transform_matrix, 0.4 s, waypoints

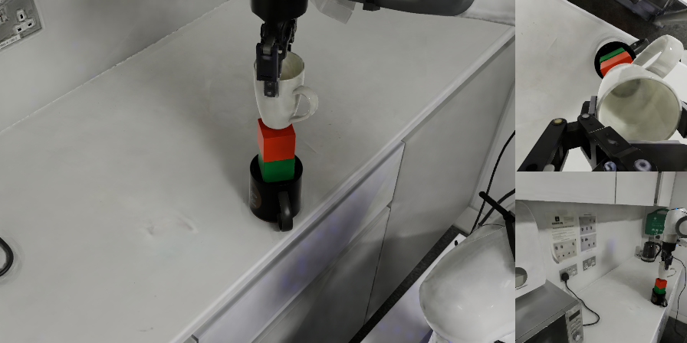R 389 -16 277, 0 0 -100, -48 88 0, 71. Camera -89 538 839, 47 -51 -72, -73 -68 0
matrix: -0.877 -0.480 0.000 0.389 -0.480 0.877 -0.003 -0.016 0.002 -0.003 -1.000 0.277; gripper: 0.071

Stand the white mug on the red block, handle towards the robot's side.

matrix: -0.884 -0.467 -0.003 0.394 -0.467 0.884 0.000 -0.019 0.003 0.001 -1.000 0.263; gripper: 0.030
